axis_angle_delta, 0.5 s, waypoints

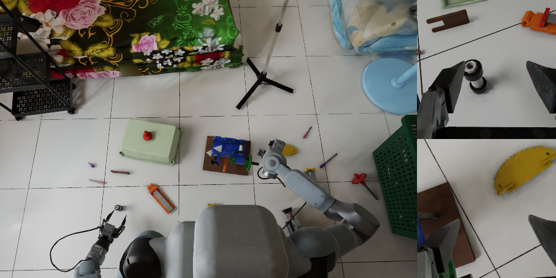R 427 -251 181, 36 -14 -92, -41 -91 -2, 76. L 150 488 94, 84 -21 -50, -32 -94 -14, 64. Camera 59 51 1515, 32 0 -95, 0 -100 0

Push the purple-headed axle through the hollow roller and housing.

right position: -1.7 -13.3 -3.7; rotation: 0.01 0.11 -0.99 14.6; gripper: 7.7
left position: -2.6 3.5 -3.4; rotation: -0.63 0.10 0.77 12.6; gripper: 6.3
